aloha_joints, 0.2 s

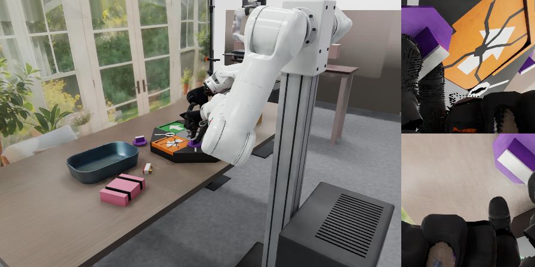R joints -49 -59 47 -55 -94 -39 -7, 587 -205 62, -2 0 -100, -77 -63 1, 28, tips -9 -136 194, 3 -159 189, 0 -131 118, 8 -123 102, 20 -127 101. L joints 84 -57 -36 -114 101 22 -47, 369 62 63, 1 0 -100, 100 -5 1, 10, tips -20 151 186, -8 156 177, -19 132 96, -3 134 89, 8 132 78. Camera -325 938 550, 56 -73 -38, -79 -61 0
[1.458, -1.002, -0.626, -1.987, 1.761, 0.391, -0.819, 0.11, -0.020, 0.151, 0.186, -0.008, 0.156, 0.177, -0.019, 0.132, 0.096, -0.003, 0.134, 0.089, 0.008, 0.132, 0.078, -0.860, -1.031, 0.816, -0.959, -1.643, -0.673, -0.127, 0.32, -0.009, -0.136, 0.194, 0.003, -0.159, 0.189, 0.000, -0.131, 0.118, 0.008, -0.123, 0.102, 0.020, -0.127, 0.101]

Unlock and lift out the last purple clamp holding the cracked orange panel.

[1.461, -1.095, -0.625, -1.953, 1.876, 0.492, -0.972, 0.00, -0.020, 0.151, 0.186, -0.008, 0.156, 0.177, -0.019, 0.132, 0.096, -0.003, 0.134, 0.089, 0.008, 0.132, 0.078, -0.860, -1.031, 0.816, -0.959, -1.643, -0.673, -0.127, 0.35, -0.009, -0.136, 0.194, 0.003, -0.159, 0.189, 0.000, -0.131, 0.118, 0.008, -0.123, 0.102, 0.020, -0.127, 0.101]
